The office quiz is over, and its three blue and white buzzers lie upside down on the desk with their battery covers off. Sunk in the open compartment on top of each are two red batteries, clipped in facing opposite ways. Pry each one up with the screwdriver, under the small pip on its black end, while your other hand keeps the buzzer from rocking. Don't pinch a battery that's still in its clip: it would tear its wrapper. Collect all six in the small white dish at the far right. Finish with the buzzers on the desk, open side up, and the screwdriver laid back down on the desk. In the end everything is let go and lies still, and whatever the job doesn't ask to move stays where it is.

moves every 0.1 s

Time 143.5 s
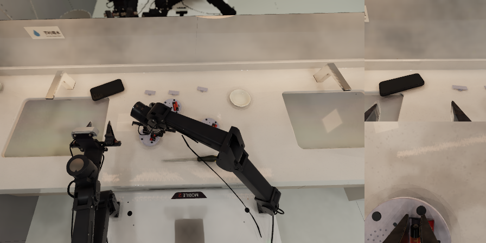C561 R467696345483595526598520491010 L426656335498502600600494503065

R501490501
R501487501
R502485495501500501509
R503486489501500501509
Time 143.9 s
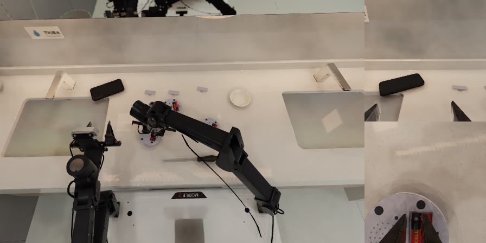C561 R468693343484596525598518492017 L426656335498502600600494503065

R503485487501500501506
R502483489
R503489495
R502493500
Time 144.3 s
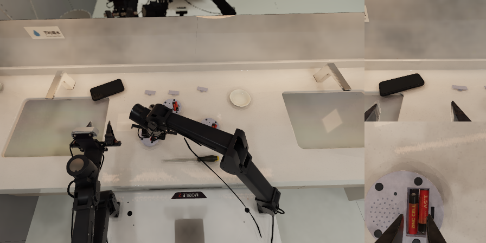C561 R469690339484596525598519493020 L426656335498502600600494503065

R501494503
R500493504502502501500
R500493504502502501500
R501494503
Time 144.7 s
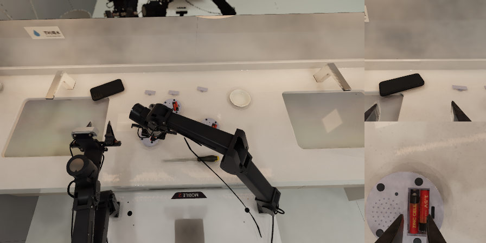C561 R469690339484595525598519492020 L426656335498502600600494503065

R501496502
R500496502
R499497502
hold
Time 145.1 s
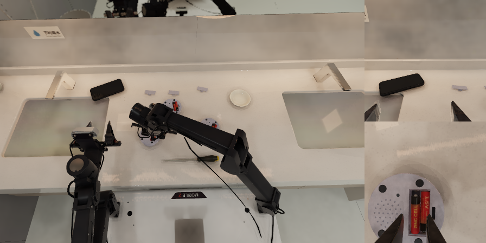C561 R469689340483595526598519492020 L426656335498502600600494503065

hold
hold
R499505507500499499500
R498511513500499498500
R498517514499498497500
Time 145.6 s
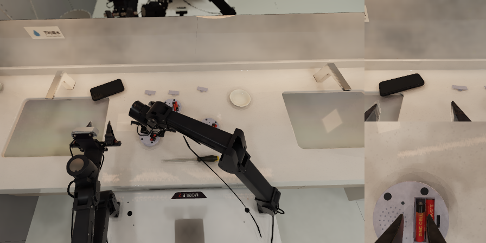C561 R468690343483595527598520492020 L426656335498502600600494503065

R499520512499498496500
R498516505499498497500
R498513501
R498510499
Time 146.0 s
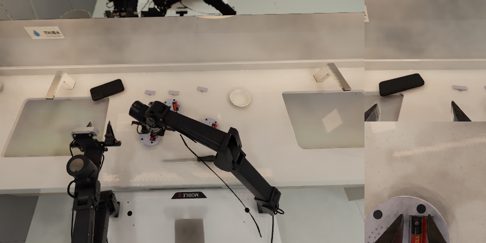C561 R468695345486595526598517493020 L426656335498502600600494503065

R498509499
R498507499
R498505499
R499505497499499500487
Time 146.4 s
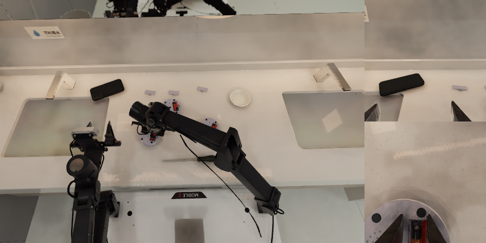C561 R467695346485595527598517492017 L426656335498502600600494503065

R499505497499499500486
R500505497498499499493
R500503497
R500503497
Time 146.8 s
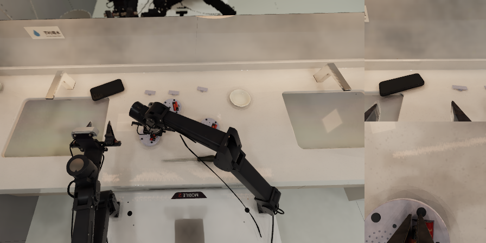C561 R467696345486595527598517493005 L426656335498502600600494503065

R500503498
R499503498
R499501499
hold
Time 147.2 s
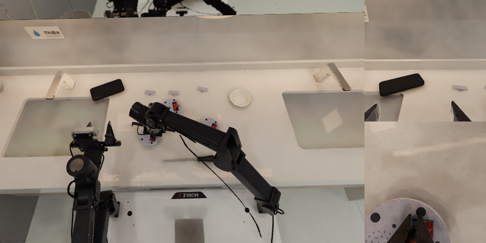C561 R467696345486596526598516493005 L426656335498502600600494503065

hold
hold
R500500500500499500507
R500500500500499500507
hold
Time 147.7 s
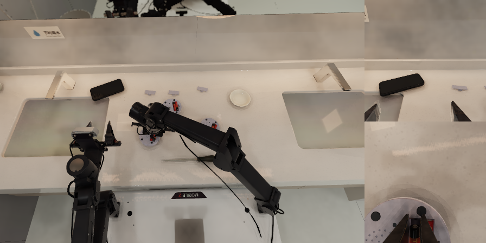C561 R467696345486596525598516494010 L426656335498502600600494503065

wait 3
R500497500
R500494500
R500489500
R500487500
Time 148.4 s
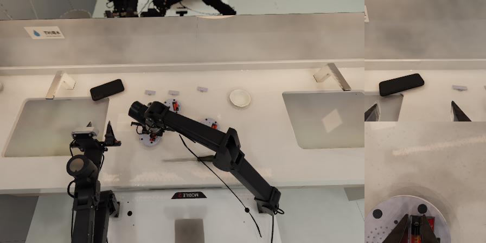C561 R467695344486596525599516494011 L426656335498502600600494503065

R503486495501501500510
R505486489501501500510
R505485488501501501505
R504483490502501502500
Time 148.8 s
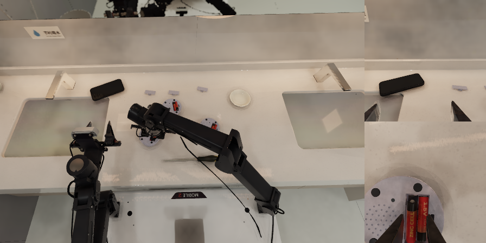C561 R469692339487596523599515495020 L426656335498502600600494503065

R503487497502502501500
R500491502503502501500
R501493504503502501500
R501495504502502501500
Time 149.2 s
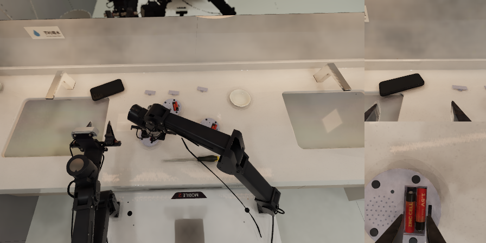C561 R469691338487596524599515494020 L426656335498502600600494503065

R500494505502501501500
R500493505503501502500
R501495504
R501497503
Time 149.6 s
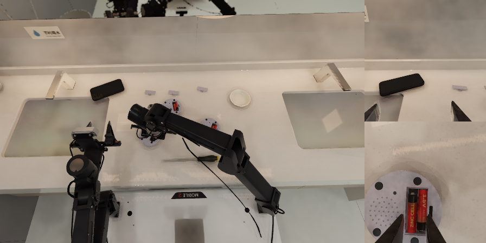C561 R469690339486596525599516494020 L426656335498502600600494503065

R500498502
hold
hold
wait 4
R499505507
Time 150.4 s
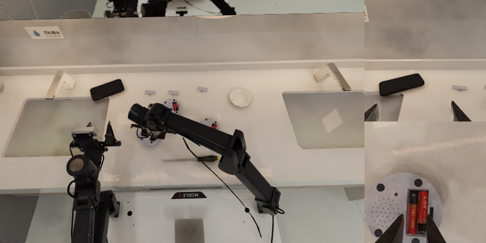C561 R469689340485595526598517494020 L426656335498502600600494503065

R497509514500501499500
R496514515
R499519512
R498516505
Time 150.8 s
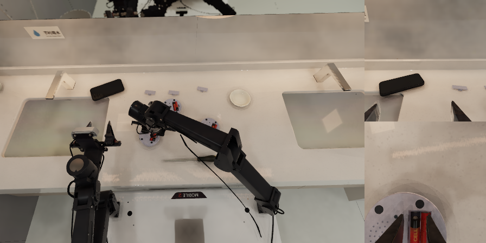C561 R468693345487595527598516492020 L426656335498502600600494503065

R496512502
R496510499
R498509498
R498508498
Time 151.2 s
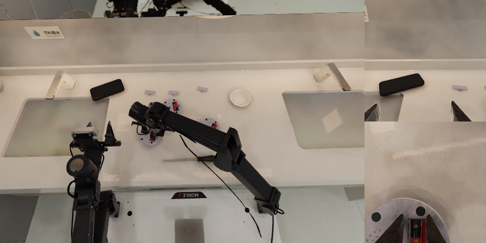C561 R468695345486595527598516492020 L426656335498502600600494503064

R498505498
R499504498499499499487
R499504498499499499487
R499504498499499499494
